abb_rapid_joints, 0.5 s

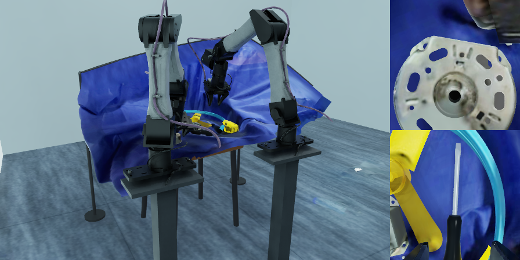R joints 8 105 75 -42 5 17, 405 -183 110, 32 -4 -95, -16 -99 -1, 39. L joints -35 94 37 -5 -13 -21, 295 69 35, 51 -8 -86, -19 -98 -2, 90. Camera -790 529 421, 85 -44 -30, -46 -89 0
T_ROB_R: MoveAbsJ [8.5,104.9,75.3,-42.0,4.8,17.1], vmax, fine, tool0;
T_ROB_R: g_MoveTo 39.1;
T_ROB_L: MoveAbsJ [-35.4,93.6,36.7,-4.6,-13.2,-20.5], vmax, fine, tool0;
T_ROB_L: g_MoveTo 89.6;

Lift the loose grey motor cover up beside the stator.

T_ROB_R: MoveAbsJ [9.9,91.3,64.2,-38.2,3.2,7.9], vmax, fine, tool0;
T_ROB_R: g_MoveTo 39.8;
T_ROB_L: MoveAbsJ [-34.6,97.0,37.2,-0.9,-12.1,-20.0], vmax, fine, tool0;
